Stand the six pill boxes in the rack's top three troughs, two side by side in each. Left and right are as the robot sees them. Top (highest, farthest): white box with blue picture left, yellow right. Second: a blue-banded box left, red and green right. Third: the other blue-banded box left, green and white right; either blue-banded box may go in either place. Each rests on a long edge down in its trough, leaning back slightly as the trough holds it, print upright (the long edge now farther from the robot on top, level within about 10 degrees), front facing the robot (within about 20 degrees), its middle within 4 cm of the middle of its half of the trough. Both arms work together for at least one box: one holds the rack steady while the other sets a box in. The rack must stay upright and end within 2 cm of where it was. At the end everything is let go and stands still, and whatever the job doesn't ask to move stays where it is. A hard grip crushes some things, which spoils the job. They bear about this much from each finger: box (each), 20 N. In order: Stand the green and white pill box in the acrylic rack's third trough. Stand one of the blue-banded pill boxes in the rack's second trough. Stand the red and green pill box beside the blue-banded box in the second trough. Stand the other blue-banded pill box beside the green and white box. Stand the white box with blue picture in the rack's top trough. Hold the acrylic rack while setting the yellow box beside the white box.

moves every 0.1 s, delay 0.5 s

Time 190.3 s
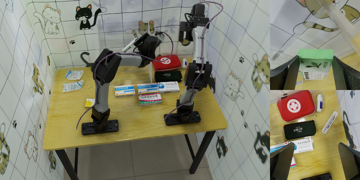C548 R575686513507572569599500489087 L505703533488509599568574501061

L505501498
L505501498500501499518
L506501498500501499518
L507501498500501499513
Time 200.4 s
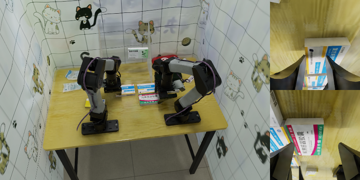C548 R533753468499600500514500401087 L474758482498600508484491598035

L504507491501500500491
L504507489501500500494
L504507487
L502506487
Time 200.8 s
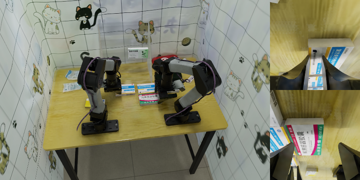C548 R533753468499600500514500401087 L474759482498600508484491598020

L501506487
L501506486
L501506488
L500506488
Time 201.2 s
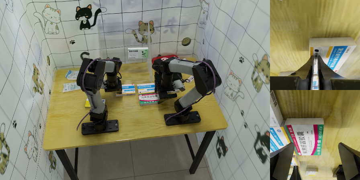C548 R533753468499600500514500401087 L476759480499599511483489598006

L499506488
L499506489
L499506491
L498506493498501502500
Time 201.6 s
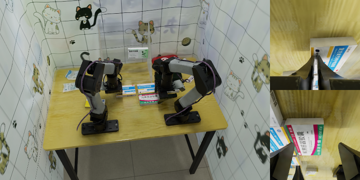C548 R533753468499600500514500401087 L477759478499599511483489598006

L498506493498501502500
L498506493498502502500
L498506493498502502500
L498506494498501502500
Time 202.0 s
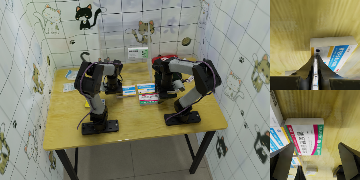C548 R533753468499600500514500401087 L477759477500599512483488598006

L498505494498501502500
L498505494498501502500
L498505494497501502500
L498505495497501501500
L498505495497501501500
R498500502501499501494 L498501495497501501500
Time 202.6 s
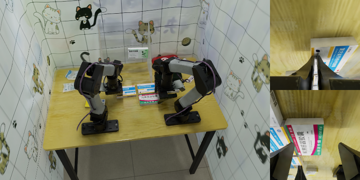C548 R533753468499600500514500401087 L477759476500599512483488598005

R496500504502499502494 L498497495497501501500
R492500511504499505489 L498492495498501501540
R487500517507499507489 L498487495497501501540
R481500524509498509489 L497484495497501502540
R478499529510498510489 L499477503501501500540
R476499532510498511489 L498475509503501500537
R475500534510498511489 L497474515505501499519
R475502533510499511489 L496477517505501499500
